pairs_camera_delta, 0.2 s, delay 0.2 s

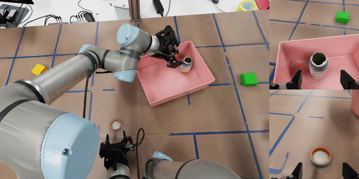R -81 198 758, -13 -49 86, 98 -21 3, 67. L 201 -147 802, 74 13 66, 21 89 -41, 66. Camera 820, -6 -41 -91

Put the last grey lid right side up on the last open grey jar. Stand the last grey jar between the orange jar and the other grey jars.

R: position x=+0 y=+0 z=+0 rotation rx=+0.1 ry=+0.0 rz=+0.0 grip=-1 | L: position x=+9 y=+1 z=+5 rotation rx=-0.1 ry=+0.1 rz=+0.0 grip=+1
